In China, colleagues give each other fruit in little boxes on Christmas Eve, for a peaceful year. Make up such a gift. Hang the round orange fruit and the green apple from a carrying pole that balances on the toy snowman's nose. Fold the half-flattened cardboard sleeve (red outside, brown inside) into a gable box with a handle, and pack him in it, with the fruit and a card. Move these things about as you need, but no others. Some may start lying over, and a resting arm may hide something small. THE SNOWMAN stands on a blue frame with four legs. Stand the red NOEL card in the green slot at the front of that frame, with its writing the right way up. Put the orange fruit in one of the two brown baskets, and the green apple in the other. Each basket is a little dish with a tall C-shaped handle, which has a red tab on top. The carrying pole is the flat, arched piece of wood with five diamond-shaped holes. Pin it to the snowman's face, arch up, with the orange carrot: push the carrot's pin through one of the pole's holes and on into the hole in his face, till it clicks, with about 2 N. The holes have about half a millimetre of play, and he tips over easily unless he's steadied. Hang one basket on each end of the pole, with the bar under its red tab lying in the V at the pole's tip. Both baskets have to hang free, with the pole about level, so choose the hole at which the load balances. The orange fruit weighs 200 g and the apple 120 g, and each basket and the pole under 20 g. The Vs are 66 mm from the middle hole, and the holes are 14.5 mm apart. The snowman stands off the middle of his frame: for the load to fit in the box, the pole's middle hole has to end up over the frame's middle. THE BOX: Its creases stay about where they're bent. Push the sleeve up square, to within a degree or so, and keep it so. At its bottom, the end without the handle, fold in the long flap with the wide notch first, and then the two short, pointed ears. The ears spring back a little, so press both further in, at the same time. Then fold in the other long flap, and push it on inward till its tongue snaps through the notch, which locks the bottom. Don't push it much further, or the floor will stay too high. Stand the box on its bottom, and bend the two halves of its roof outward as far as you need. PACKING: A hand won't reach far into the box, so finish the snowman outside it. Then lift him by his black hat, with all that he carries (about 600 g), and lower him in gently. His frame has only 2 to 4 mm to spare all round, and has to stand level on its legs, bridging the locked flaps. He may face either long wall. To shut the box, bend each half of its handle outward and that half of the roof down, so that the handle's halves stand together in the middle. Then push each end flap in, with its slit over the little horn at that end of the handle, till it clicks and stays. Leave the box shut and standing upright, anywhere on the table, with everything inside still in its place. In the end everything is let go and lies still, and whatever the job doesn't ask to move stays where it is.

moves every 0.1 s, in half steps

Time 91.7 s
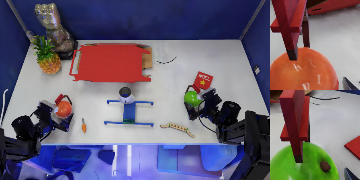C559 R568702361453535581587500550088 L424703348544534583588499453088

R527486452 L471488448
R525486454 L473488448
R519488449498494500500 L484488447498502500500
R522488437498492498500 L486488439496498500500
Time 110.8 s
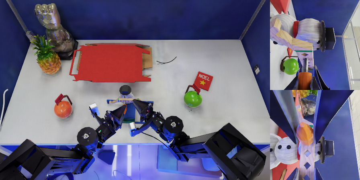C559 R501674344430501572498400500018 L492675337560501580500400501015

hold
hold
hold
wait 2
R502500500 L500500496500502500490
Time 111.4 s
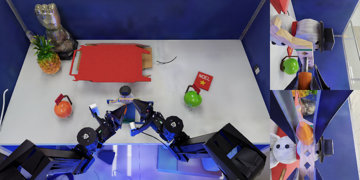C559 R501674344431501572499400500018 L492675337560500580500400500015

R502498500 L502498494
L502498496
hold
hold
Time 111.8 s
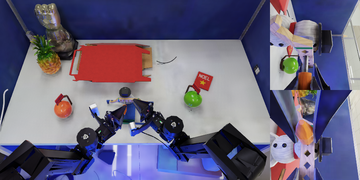C559 R501674344431501572499400500018 L492674337560500580500400500015

hold
R502502502 L502502502
R502502504 L502502506
L501502508
L503502510
L503502512500500498490
L503504512
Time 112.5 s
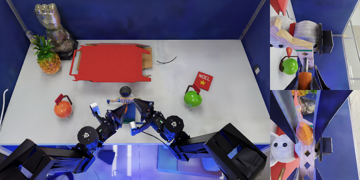C559 R502674345431501573499400500018 L493675338560500580500400500015

L501502508
L500500506
hold
hold
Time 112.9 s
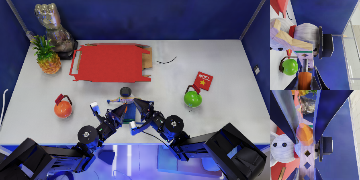C559 R502674345431501573499400500018 L493675339560500580500400500015

hold
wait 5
R498500500
R498500502
hold
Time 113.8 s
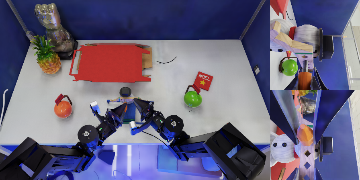C559 R502674345431501572499400500018 L493675339560500580499400500015

hold
R500500500500500502514
hold
hold
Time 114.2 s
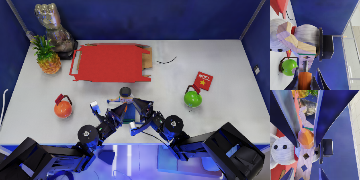C559 R501674345430500571499400500030 L493675339560500580499400500015

R506500504500504500492
R506500506500504500491
R506500504500504500494
R506500504
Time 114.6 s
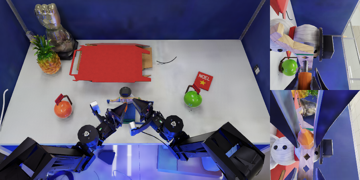C559 R501674345430500571499400500022 L493675339560500580499400500015

R506500504
R506500504
R505500510
R505500514
R503502510500502500509
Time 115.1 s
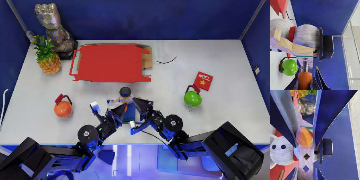C559 R501674346430500572499400499023 L493675339560500580499400500015

R504506504498502500509
R502508502498502500516
R502508502500502500511
R502510502500502500515
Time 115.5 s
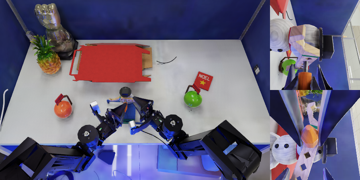C559 R501675346431500572499400500041 L493675339560500580499400500015

R504508502500502500511
R504508502500502500516
R504508502500502500511
R504510502500502500515
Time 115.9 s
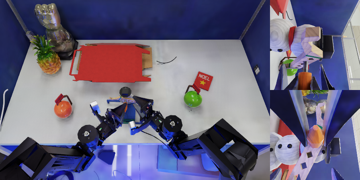C559 R501676346431500572499400499061 L493675339560500580499400500015

R504510502500502500511
R504508502500502500516
R504508500498502500511
R504510500498500500515
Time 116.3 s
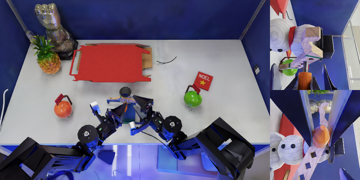C559 R501678346431500572499400499078 L493675339560500580499400500015

R504510502498502500511
R504508500500502500506
R504504500
R519502485
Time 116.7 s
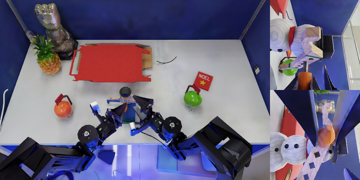C559 R502679346431500572499400500088 L493675339560500580499400500015

R534502468
R536492466496500500500
R532482472492502501500
R513474489476502500500
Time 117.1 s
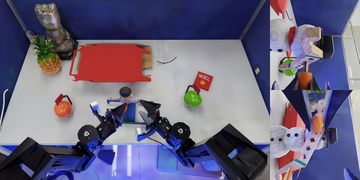C559 R507677340431501573500400501088 L493675339560500580499400500015

R498472504462504497500
R491480509454504495500
R491496507448504492500
R493502508446506492495
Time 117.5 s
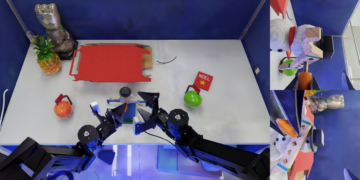C559 R505669342433521571499404527087 L493675339560500580499400500015

R494498506450506495495
R494500506450506495490
R494498504450504495492
R494496502450504495487
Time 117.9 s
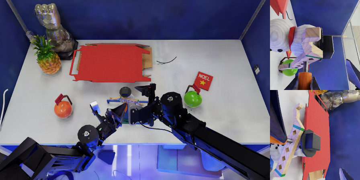C559 R503665345435541564499415553075 L493675339560500580499400500015

R492500501452504495490
R494504502450504495486
R494502500450504497490
R494500500452504497486
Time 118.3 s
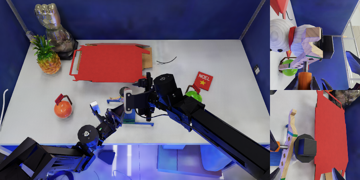C559 R501663347437557554499431572060 L493675339560500580499400500015

R492500497452504497490
R494500498450504497487
R494500496450502497492
R494504494450502497493
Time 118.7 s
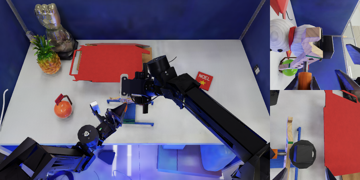C559 R498661349439571536501456590043 L493675339560500580499400500015

R495504492450504497500
R495506492452504495500
R497506492452504497500
R499506488466502498500
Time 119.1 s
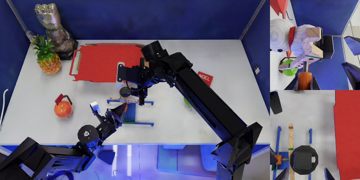C559 R496661351441579518503480598041 L493675339560500580499400500015

R501510486468502498500
R497508492466502498500
R497512490466500498500
R503510484476500498500
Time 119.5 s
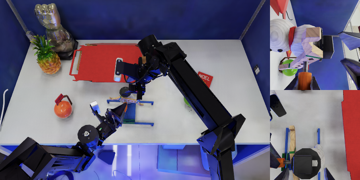C559 R494662352442581507504495600041 L493675339560500580499400500015

R505502484488500499500
R503496488494500502500
R503496490
R501496490
R503498490
R503498490
R501496490
R501496490
R503496490
R503496490
R503496490
R501496490
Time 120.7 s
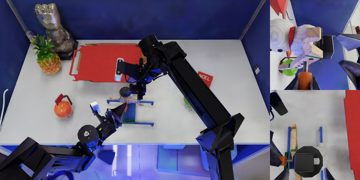C559 R495663351443582504505498600041 L493675339560500580499400500015

R493510489496498500495
R487522491498498500495
R480530493498498500492
R478528497500500500494 L498500500500504500490
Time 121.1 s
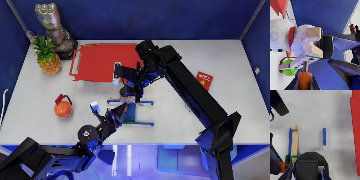C559 R493667350443582502504500600034 L493675339560500580499400500015

R488514499500500500494 L498500500500508500490
R496504500 L498500498500510500490
R502504494 L500498502
R503504492 L499498508500502500490
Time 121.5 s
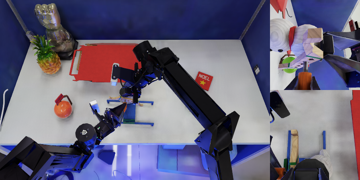C559 R491668351442581503504499600029 L492675339563500577499400500015

R503502490 L499498512
R503502488496500498500 L499498514500498500490
R501502486494500500500 L497498514
R501502484494498500500 L495498514500496500490
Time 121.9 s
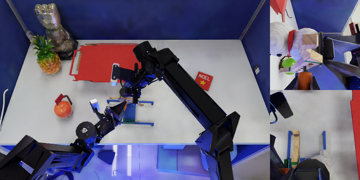C559 R491669350442581503504499600028 L492675341564500577499400500015

R499502482492498499500 L493498514500494500490
R497502478490496499500 L491498515500494500490
R498502474490496501500 L489498517500492500490
R496502474490496501500 L487498519500492500490
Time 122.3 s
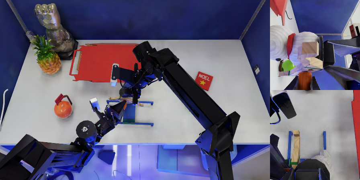C559 R490668350441581502504500600028 L492675342563500578499400500015

R498502476490496499500 L489498517500492500490
R498500476490496499500 L489498517500492500490
R498502474490496499500 L489498515500492500490
R498500474490496501500 L489498515500492500490
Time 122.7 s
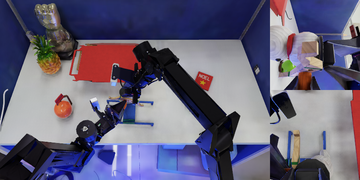C559 R491669350442581503504499600029 L492675342563500578499400500015

R499502478492496499500 L491498511500494500490
R501502484494498500500 L495498508500498500490
R503502488 L498498506
R505502492496500498500 L500500502498500500490
R506502498498500496500 L502500498498502500490
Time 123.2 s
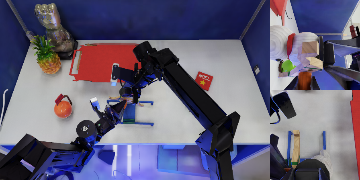C559 R491668350442581503504499600028 L492675342563500577499400500015

R506502498 L502500498
R506504498498500498513 L502500498
R504504498498500498513 L502500496
R504504498498500498508
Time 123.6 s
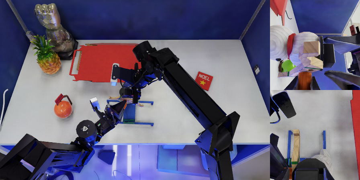C559 R491668350442581503504499600040 L492675342563500577499400500015

R504502498
R504504496
R504504496
R504502498
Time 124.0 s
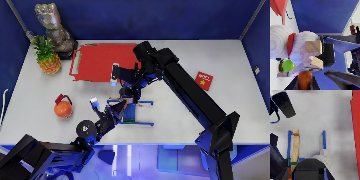C559 R491669350442581503504499600041 L492675342563500577499400501015

R504502496
R504502496
R504502498
R504504496
R504504496
R504502498
R504502496
R504502496
R504504498498500498486
R504504498498500498486
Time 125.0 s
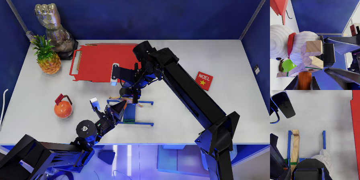C559 R491668350442581503504499600036 L492675342563500577499400501015

R503502490496498498492 L498500504500498500490
R499502482494498500500 L493498510500496500490
R497502478492496501500 L489498513502492500490
R496502474490496501500 L487498517502490500490
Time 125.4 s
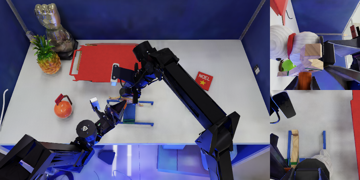C559 R491668350442581503504499600028 L492675342563500577499400501015

R496502474490496501500 L489496515502492500490
R496502474490496501500 L489496515502492500490
R496502474490496501500 L489498515502492500490
R496502474490496501500 L489498515502492500490
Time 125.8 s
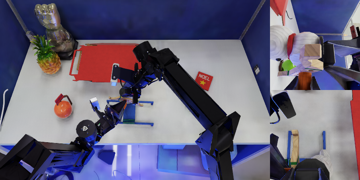C559 R491668350442581503504499600028 L492675342563500578499400501015

R499502480492496499500 L493498512502494500490
R501502486494498498500 L495498508500496500490
R501502486494498498500 L495498508
R503502490 L500500506500498500490
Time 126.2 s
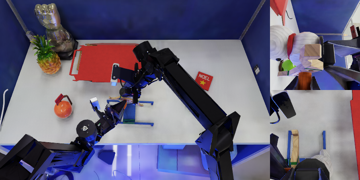C559 R491668350442581503504499600028 L492675342563500577499400501015

R504502494498500498500 L502500502500500500490
R504502496 L502500502500500500514
R504504498 L502500502502502500506
R504504498498500498514 L500500502502500500509
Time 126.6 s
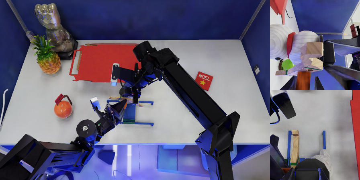C559 R491668350442581503504499600031 L493675342564500577499400501023

R504502498498500498514
R504502498498500498508 L498500504
R504504496 L498502504
R504504496 L498502504
R504504496 L498502504
R504502498 L498502504
R504502498 L498502504
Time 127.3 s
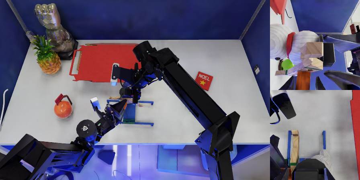C559 R491668350442581503504499600041 L493675342564500577499400501025

R504502496 L498500504
R504504496
R504504496
R504504496
R504502498
R504502498
R504502496
R504504496
R504504496
R504502498
R504502498
R504502496
R504504496
R506504496
R524480498 L479500479
R542456499498502496500 L461502455500502502500
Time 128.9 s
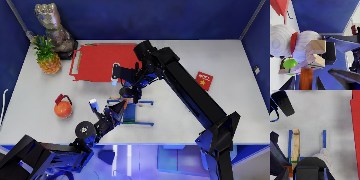C559 R492666351442582503505500600041 L490675340563501578500400501025

R538456499 L465496460
R539480513494514494500 L464492475503506512500
R546500527489528491500 L455494485504510524500
R553514540487538489500 L446500492506514534500
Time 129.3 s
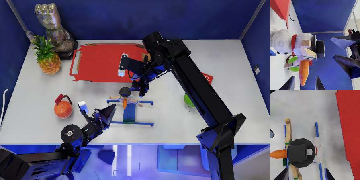C559 R500662355445583508516501599041 L481673336565504576509400497025

R561522546485542487500 L448510494503516542500
R559524544487542487500 L450512497503516544500
R559526540487544489500 L452510497503518544500
R561524540489544491500 L450510497503518542500
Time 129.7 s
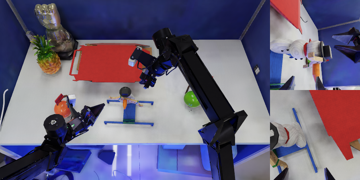C559 R511665364454587516542506590041 L470672337568519571534406492025

R561526540489544491500 L450510497503518542500
R563530540489544491511 L448508496503518542500
R564530538491544491511 L448506494503518542500
R566528537493544491512 L448506494503516542500
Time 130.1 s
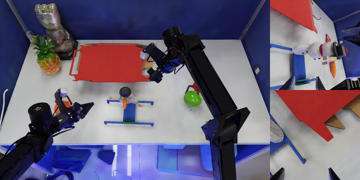C559 R523670372463590522566508575053 L459672338567534566557419485025

R568528537493544491508 L448506494503516542500
R570530533490544493511 L448504494503518542500
R570530531492544493508 L448504492503518540500
R570528529494544494511 L448506492503518540500
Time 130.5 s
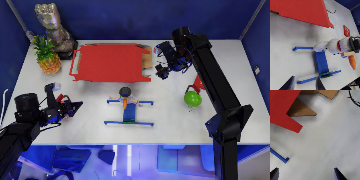C559 R536675378474593527584508553066 L448671339561549562574438476025

R570530527494544494508 L448506494503518540500
R545520517496530496500 L468506494502512526500
R547522515496530496507 L466506494500512526500
R557524516496536496507 L456502497502512532500
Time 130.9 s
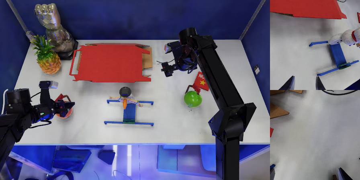C559 R545679382482594530594507534076 L440671340555559559583455468025

R545520511496526496500 L466502496502508524500
R553520512496530494508 L466504494500510524500
R561526514496536496507 L456502497502512530500
R545522509496526496500 L466502498500508524500
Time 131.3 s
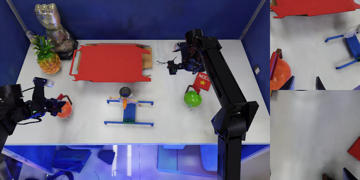C559 R555683384490594531599506515084 L432670341547567558588471462025

R553522510498530496500 L466504496500510526500
R563524510498536494500 L456502497502512530500
R546516507498526496500 L466500496501508522500
R554518506500530494500 L466502496500510524500
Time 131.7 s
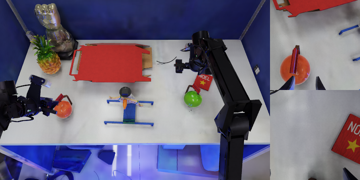C559 R564687386497595532600504496084 L425670341538572557589487456025

R562528504498536496500 L458500497502512530500
R548518503500526496500 L466500498500508524500
R552516506502528494500 L488502493499504510500
R552522504500528494500 L501504492
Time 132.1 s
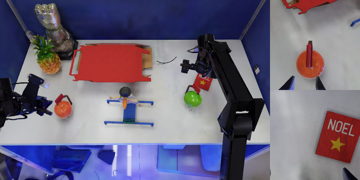C559 R573691387505595532598503479084 L420670342531576557588500452025

R550518503500528496500 L502502494
R546520501500524496500 L502502494
R538522497498520496500 L502502494
R528518498500516496500 L502502494
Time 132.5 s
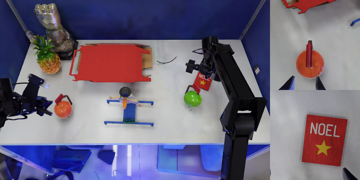C559 R580695388510594532594502465084 L420670342531576557588500452025

R524514498500514496500 L502502494
R522510497500512496500 L502502494
R522508499500510496500 L502502494
R522508497498508496500 L502502494
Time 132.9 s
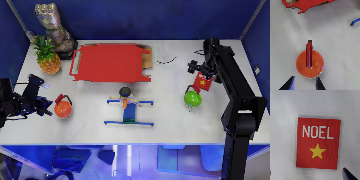C559 R583697388512594532592502460084 L420670341531576557588500452025

R522510497498508496500 L502500494
R518510495498508496500 L502500494
R514506497498506496500 L502500494
R508504497 L502500494
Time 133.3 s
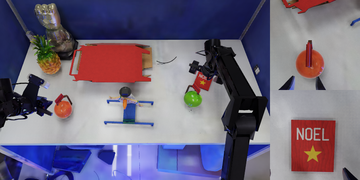C559 R584698388513594531590501457084 L420670341531576557588500452025

R508502497 L502500494
R508500497 L502502496
R508500497
R508500497
R508500497
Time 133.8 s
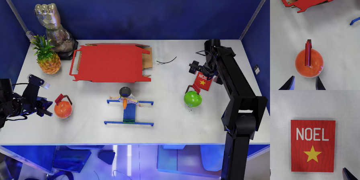C559 R584698388514594531590501457084 L420670341531576557588499452025

R508500497
R504500496
R502502496
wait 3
R506522504
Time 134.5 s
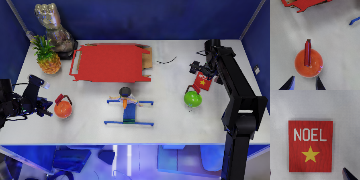C559 R585698388515594531590500456084 L421670341532576557588499452025

R509544513
R511554517
R511550517
R507538517
